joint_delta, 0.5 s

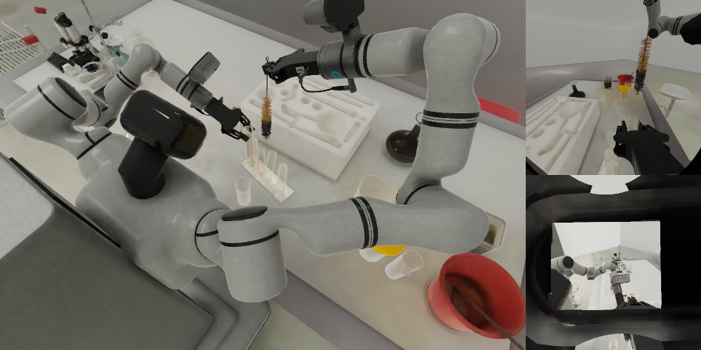R joints 57 58 -72 -83 -54 -93 151, 304 -49 550, 7 86 -50, 100 -8 1, 3. L joints -23 -96 83 101 88 82 -134, 323 35 285, 16 -85 -51, -98 -18 0, 30. Camera -94 -313 902, 44 31 -84, 57 -82 0

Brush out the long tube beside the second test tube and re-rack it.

R500500500500500500500497 L508555446342429558638490
